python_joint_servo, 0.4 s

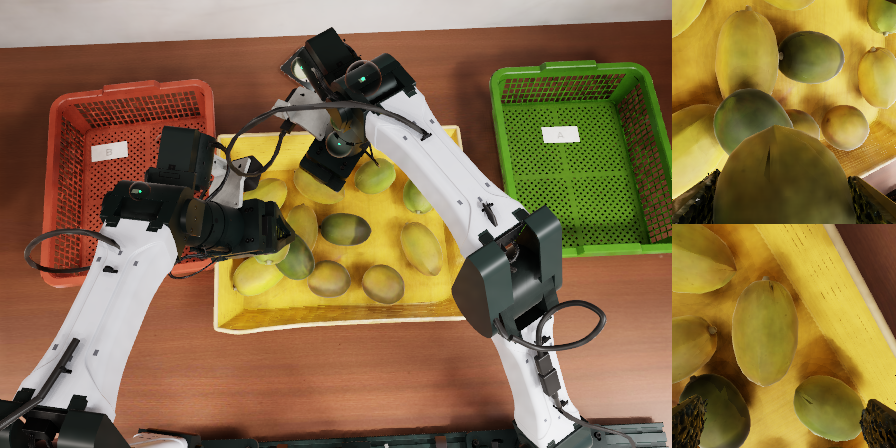R joints 31 132 129 -73 -4 -26, 428 21 143, 17 19 -97, 84 -54 4, 77. L joints -10 87 68 -55 28 -12, 296 115 163, 14 -51 -85, -7 -86 50, 57. Camera 41 24 898, 35 0 -94, -4 -100 -1
right.servo_j([0.536, 2.309, 2.243, -1.269, -0.070, -0.449])
right.gripper.move(0.077)
left.servo_j([-0.170, 1.525, 1.179, -0.967, 0.489, -0.208])
left.gripper.move(0.057)

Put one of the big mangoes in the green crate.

right.servo_j([0.497, 2.316, 2.035, -1.073, -0.251, -0.462])
right.gripper.move(0.072)
left.gripper.move(0.051)
